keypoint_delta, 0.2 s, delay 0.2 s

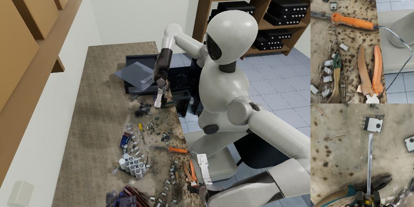R 45 931 808, -1 100 -1, -97 -1 24, 16. L 200 872 220, -6 90 43, 99 1 13, 48. Camera 990, 0 75 66, 100 0 0

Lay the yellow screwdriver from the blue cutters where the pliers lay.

R546501454486500509515500495 L500500500505500501496500500
